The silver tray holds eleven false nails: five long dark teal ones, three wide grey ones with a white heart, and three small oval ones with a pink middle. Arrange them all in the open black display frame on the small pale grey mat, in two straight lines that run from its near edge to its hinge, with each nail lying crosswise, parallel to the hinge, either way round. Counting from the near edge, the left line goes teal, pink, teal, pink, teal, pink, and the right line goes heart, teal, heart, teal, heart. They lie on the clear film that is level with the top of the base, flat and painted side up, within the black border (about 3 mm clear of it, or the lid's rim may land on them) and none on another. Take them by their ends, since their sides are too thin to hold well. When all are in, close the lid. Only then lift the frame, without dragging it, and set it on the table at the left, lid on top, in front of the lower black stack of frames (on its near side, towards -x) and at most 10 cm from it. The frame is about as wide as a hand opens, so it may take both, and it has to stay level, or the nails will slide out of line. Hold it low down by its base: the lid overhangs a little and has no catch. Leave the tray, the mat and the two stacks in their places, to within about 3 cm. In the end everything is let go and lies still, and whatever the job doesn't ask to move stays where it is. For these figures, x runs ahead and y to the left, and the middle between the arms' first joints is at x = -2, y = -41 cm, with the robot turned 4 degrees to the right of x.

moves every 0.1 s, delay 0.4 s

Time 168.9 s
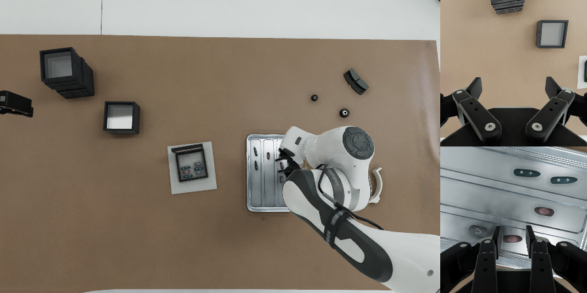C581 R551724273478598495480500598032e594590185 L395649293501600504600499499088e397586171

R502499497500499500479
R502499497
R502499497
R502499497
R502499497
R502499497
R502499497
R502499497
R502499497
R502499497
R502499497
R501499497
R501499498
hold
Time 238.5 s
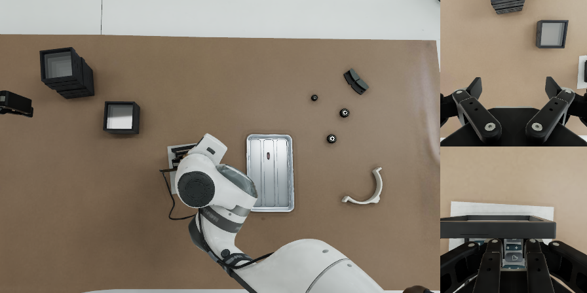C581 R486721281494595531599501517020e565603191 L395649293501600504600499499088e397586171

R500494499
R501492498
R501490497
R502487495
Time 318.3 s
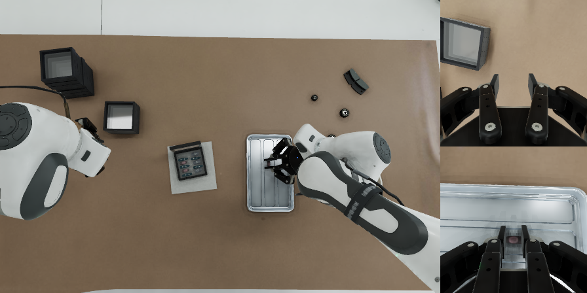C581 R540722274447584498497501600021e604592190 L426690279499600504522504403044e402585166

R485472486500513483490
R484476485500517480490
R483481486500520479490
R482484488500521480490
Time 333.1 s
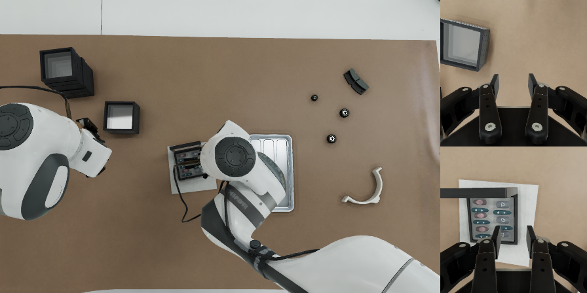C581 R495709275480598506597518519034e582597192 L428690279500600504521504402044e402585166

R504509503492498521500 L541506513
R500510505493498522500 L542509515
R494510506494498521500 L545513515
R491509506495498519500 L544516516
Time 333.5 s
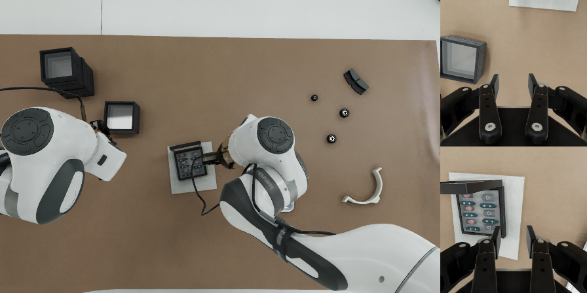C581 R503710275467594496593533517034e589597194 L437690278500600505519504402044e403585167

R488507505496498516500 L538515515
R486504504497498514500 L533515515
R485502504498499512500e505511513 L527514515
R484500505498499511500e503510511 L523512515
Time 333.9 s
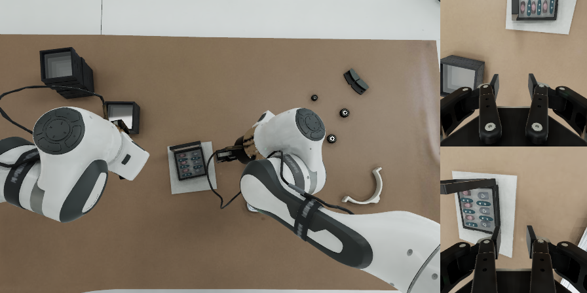C581 R507712277453588491586548516034e595598197 L450691278501600504519504402044e405586170

R485500505499499510500 L520511514
R487500506499499509500 L517510513500499502500
R488501506498499509500 L514509512
R488501506498500509500 L513509512
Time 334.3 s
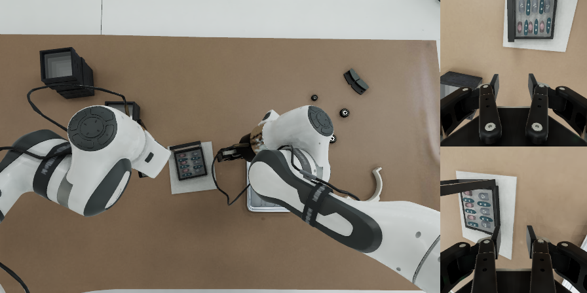C581 R506713277447584489583554516034e598600200 L458694279501600503519503402044e407588175

R488501506498500509500 L513509511
R487501506498499509500 L513509511
R488500506499499508500 L513509511
R491500506499500506500 L511508511
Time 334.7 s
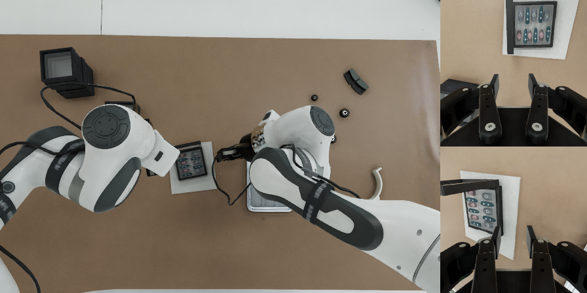C581 R506713277446583488582556516034e598600200 L461695280501600503518503402044e408589177

R494499504499500503500 L508507511
R497499502 L506506511
R499498499 L505506511
R500498498 L505505509
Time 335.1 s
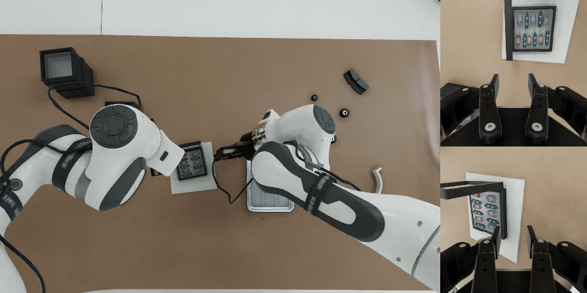C581 R503714278440579487578561516034e599602202 L464696280501600503518503402044e409590179

R501499497 L504505506
R502499497 L502503503
R503499498
R503499498 L499498499
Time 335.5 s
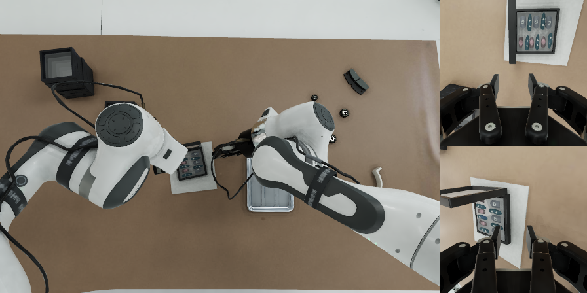C581 R502714279439578487576563515034e600603204 L464697281500600504519503402044e409590180

R503499498 L498497498
R503499498 L498497497
R503499498 L498498497
R503499498 L498498496
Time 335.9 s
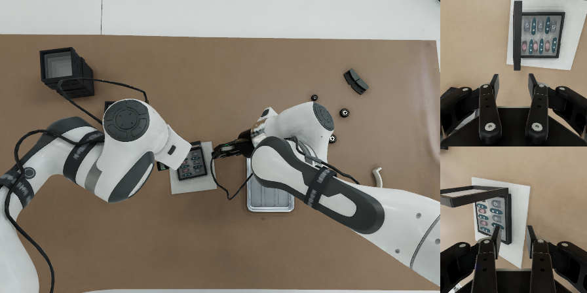C581 R502714279439578487576563515034e600603204 L466699283500600503520503402044e410592183

R503500498 L498498496
R503500499 L498498497
R503501499 L498498497
R502502499 L498498498
R501502498 L498498498
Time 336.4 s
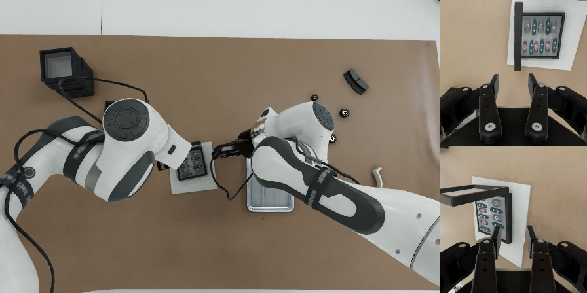C581 R502713279439578487576563515034e600603204 L466699283500600503520503402044e410592183

R501502498 L498499498
R501502498 L499500498
L499501498
L499501499
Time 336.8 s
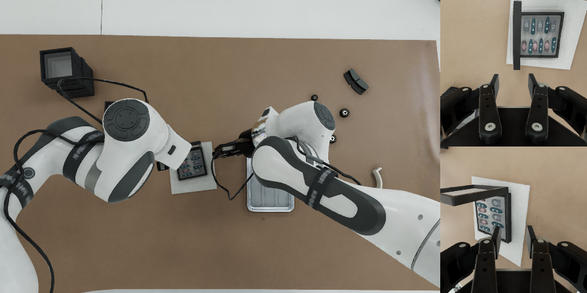C581 R503713279439578487577562516034e600603203 L466698283500600503520503402044e410592183

hold
hold
hold
hold
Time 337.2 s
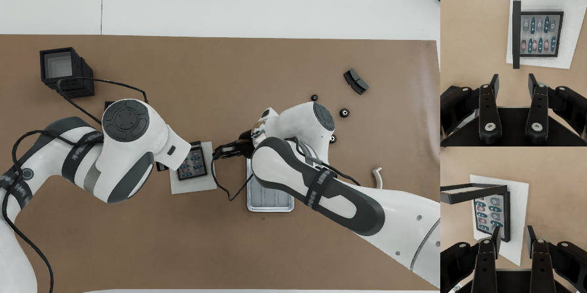C581 R503714279440578486577562516034e599603203 L465698283499600503520503402044e410591182

L503500501
L505500502
L512502503
L519503504
L524505506
L527508509
L526513512
L525518514
L521522514
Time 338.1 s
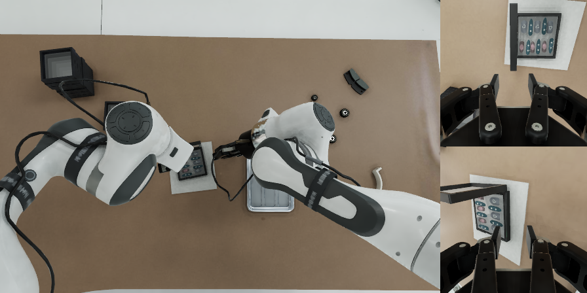C581 R503714279440579486577562515034e599603203 L468698281499600504520504402044e410592182

L518524514
L515521514
L512518513
L511512511501500499500
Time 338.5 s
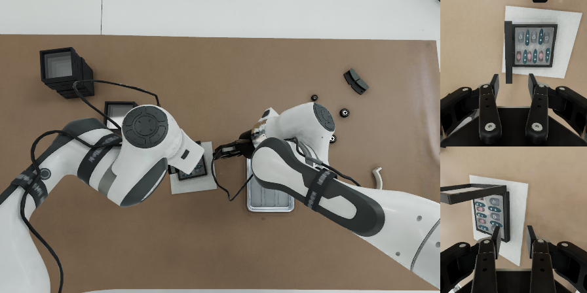C581 R503714279440579487577562515034e599603203 L473700281498600504520504402044e412593184

L510508509503500499500
L510506506506500500500
L510507502508500500500
L509508494511500501500
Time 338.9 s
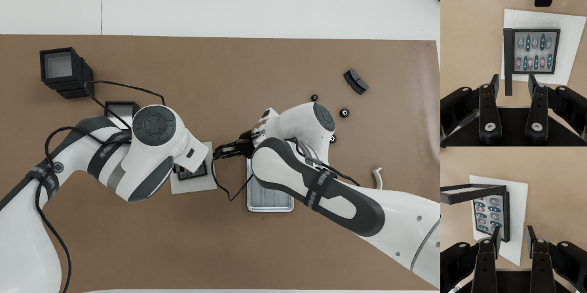C581 R503714279440579487577562515034e599603203 L474704282498600503520503402044e413594187

L507507488514500502500
L505505484516500502500
L503503482517500503500
L501504482518500503500
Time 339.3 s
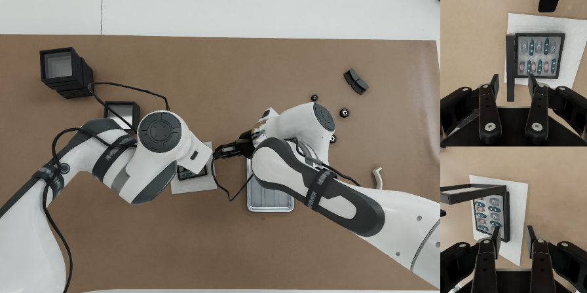C581 R503714279440579487577562515034e599603203 L476706283497599510520510403044e413594186

L500505483518500502500
L501507484517501502500
L501508485516501502500
L501509487516500502500
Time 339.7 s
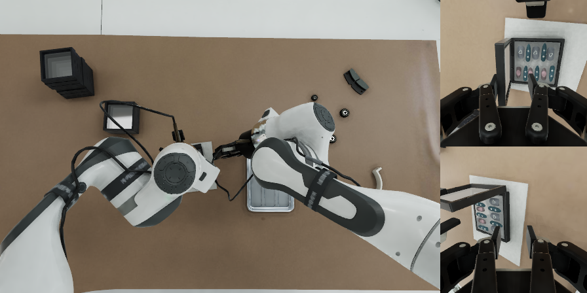C581 R503714279440579487577562515034e599603203 L478708279493596527519528406044e414592181

L502510488517500501500
L503510490516500501500
L504511490516501501500
L503509493513501501500
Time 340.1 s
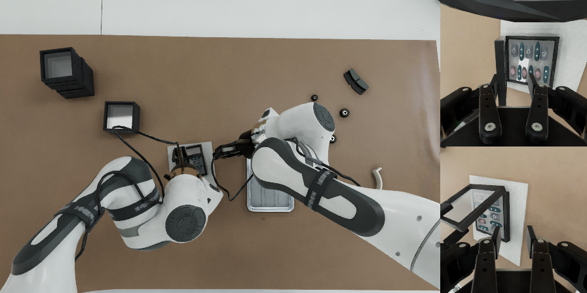C581 R503714279440579487577562515034e599603203 L478710274489589544517545413044e414590177

L502509496512500502500
L500506500508499502500
L501505502506499502500
L501504503503499501500
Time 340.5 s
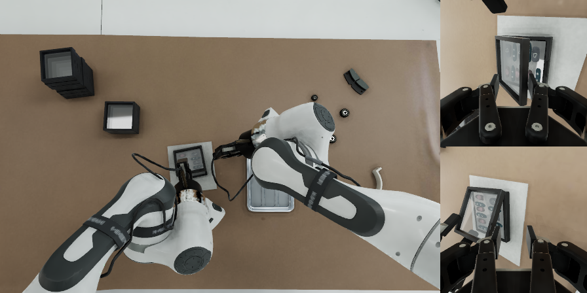C581 R503714279440579487577562515034e599603203 L479714270489580559515560422044e415590175

L501505503
L502506500
L503506498
L503506496
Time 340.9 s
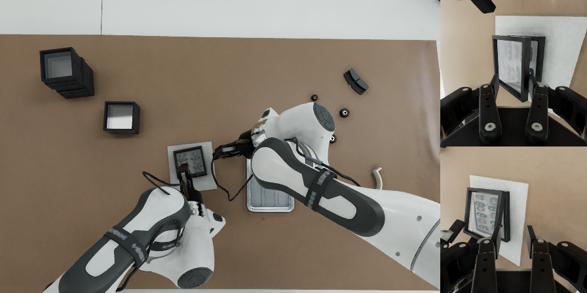C581 R503714279440579487577562515034e599603203 L479715268487575565515566426044e416590175

L504505495
L504503495
L503501495
L502500497
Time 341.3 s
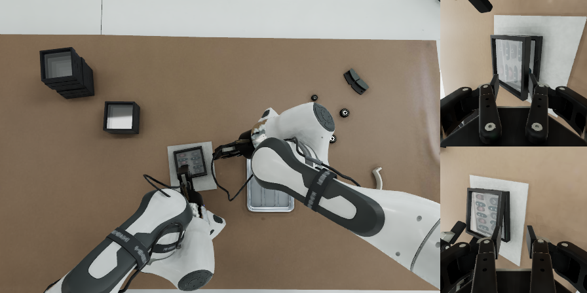C581 R503714279440579487577562515034e599603203 L479716267487575565515566426044e417590174

hold
hold
L501498501
L501498501
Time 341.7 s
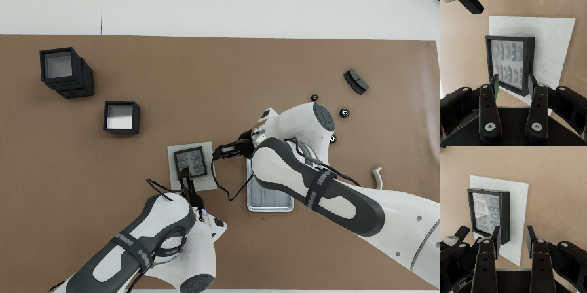C581 R503714279440579487577562515034e599603203 L480717265487575564515566426044e417590174

L502499501
L502499502
L501499502
L501499502
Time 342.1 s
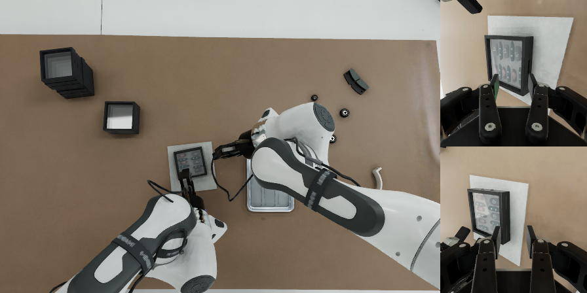C581 R503714279440579487577562515034e599603203 L480717265487575565515566426044e417590174

L501499502
L501500502
hold
hold
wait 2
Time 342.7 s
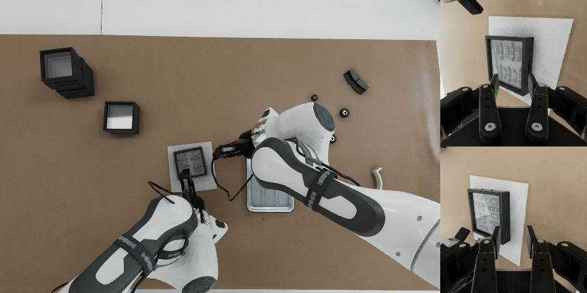C581 R503714279440579487577562515034e599602203 L480716265487575565515567427044e417590174

L500501501
L500500500499499500500
L499499500498498498500
L499498499496496497500
L498497498494494495500
L498496497492492493500
L498494496489491492500
L497492496488490490500
L496490497487489489490
L496490498486488487490
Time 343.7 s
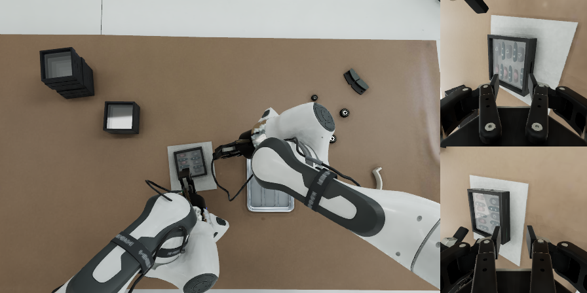C581 R503714279440579487577562515034e599602203 L480716265485577562522564426044e417589174

L495490498486486486491
L495491499486485485500
L495492500486484484500
L495493501486483483500
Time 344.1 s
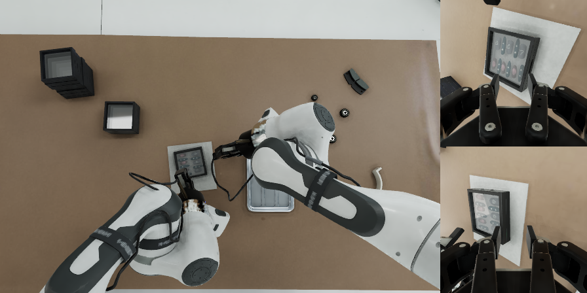C581 R503714279440579487577562515034e599602203 L479714264485585551538552423034e415589172

L495494503487483483500
L495494504488482483500
L495495505489482483500
L495495506490482483500
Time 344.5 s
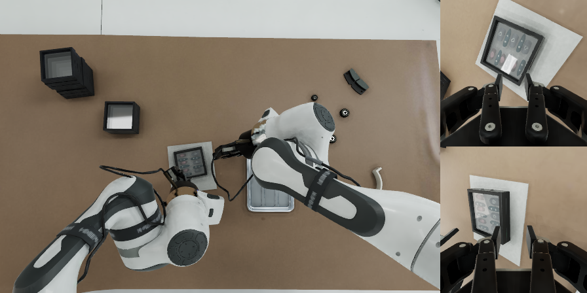C581 R503714279440579487577562515034e599602203 L477712263490593535559534426034e413588171

L495496507490482483500
L494497508491482483500
L494497509491482483500
L494498510492482483500
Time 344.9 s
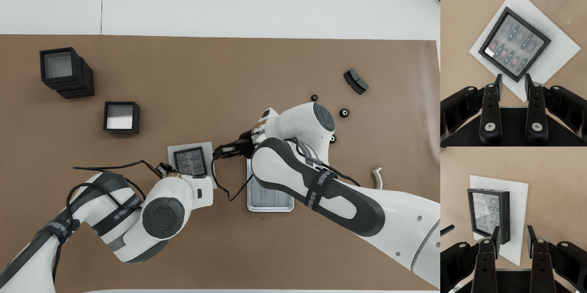C581 R503714279440579487577562515034e599602203 L475711264500598521577514437034e411587171

R498500500 L495499510492482482500
R498500500 L495500511493481482500
R495501499 L495502512493481482500
R493501499 L495504512494481482500
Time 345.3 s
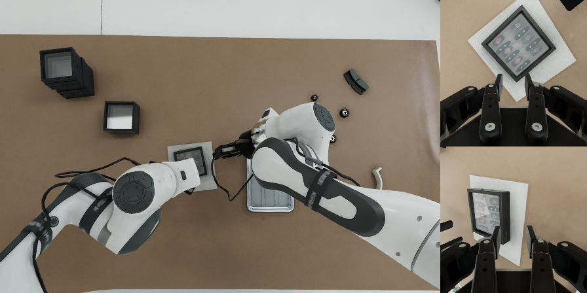C581 R503714279440579487577562515034e599602203 L473711265512599511589494454034e410587172

R489502499 L495507512494481482500
R487503499 L495510512495481482500
R485504499 L495512513495482483500
R483504499 L495513513496482483500
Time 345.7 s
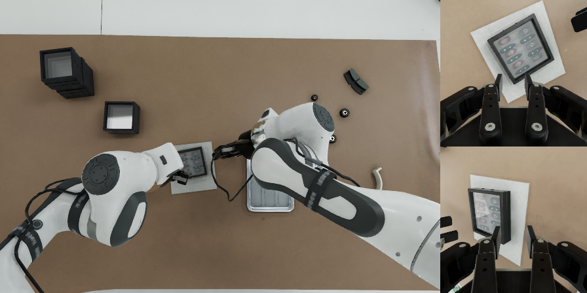C581 R502713278440579487577562515034e599603203 L472710267528596506593474474034e409588173

R483504500 L496512513497484485500
R483503500 L497512512497485486500
R487502502 L497510510499490491500
R487502503 L498509508500492493500
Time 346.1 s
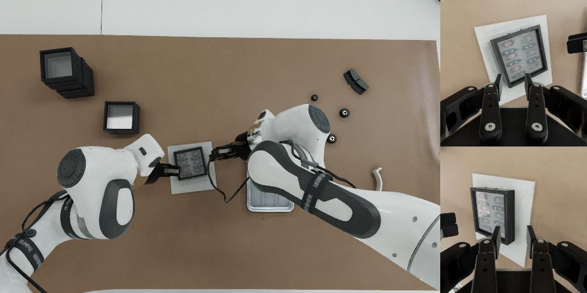C581 R500714277440579486577562515034e598603203 L472711269544590506590456495034e408588174

R487502504 L499507508500493493500
R487502505 L499507507500493494500
R486502505 L498507507500493494500
R486501505 L498508507500493494500
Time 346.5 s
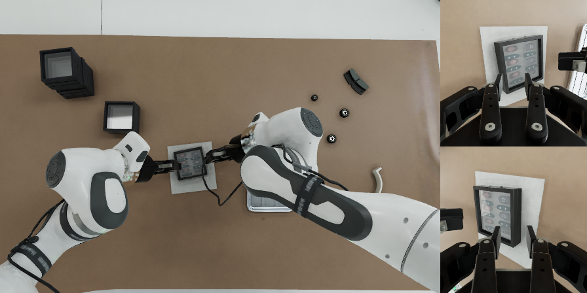C581 R496715276440579486577562515034e597603204 L472713270553584508584446507034e408589176

R487501506 L497508506501495495500
R489501506 L497508505501496496500
R491501507 L497507505501497498500
R493501507 L497506504
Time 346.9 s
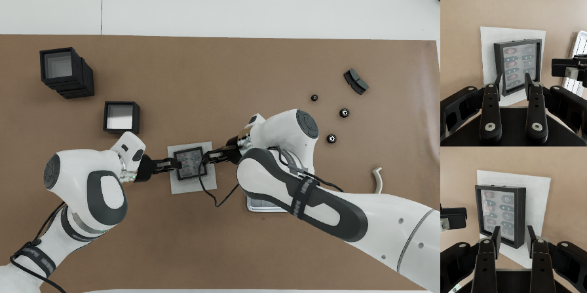C581 R495715275440579487577561515034e596604204 L472713271557581509580442513034e408589177

R494501508 L497505504
R494501508 L497505504
R494501508 L497505504
R495501507 L497505503
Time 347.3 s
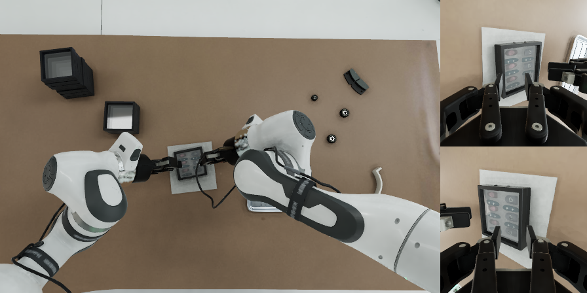C581 R493715274440579486577562515034e596604205 L472714271560580510578439515034e408589178

R496501504 L499503502
R498501502
hold
hold
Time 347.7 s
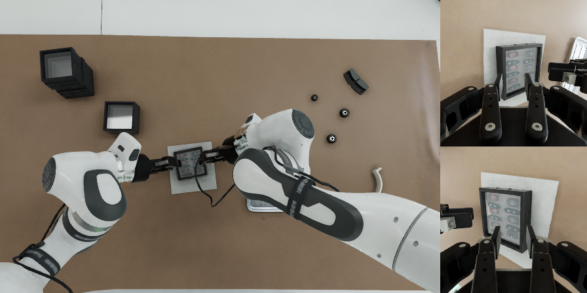C581 R492715276440579487577562515034e595605205 L472715272560579512577439516034e408590179

R502499499
R502499498
R502499498
R502499498
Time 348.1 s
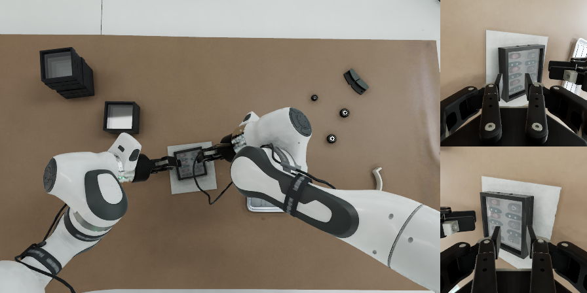C581 R491716277439578487577562515034e595606206 L472716272560579512578439516034e408590179

R502499498
R502499498
R502499498
R502500498 L500501500
R502501498 L500504500
R501504498 L500509500
R501507498 L501513500
R500510498 L501516500
R500513498 L502517500
R499512498 L502514500
R498512499 L502511501
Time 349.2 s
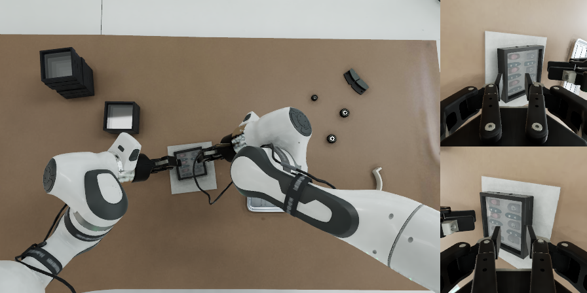C581 R491716277439578487577562515034e595606206 L472716273560579513577438516034e408590180

R497512499 L503509502
R497511500 L503508502
R497510500 L503508502
R497509501 L503508502
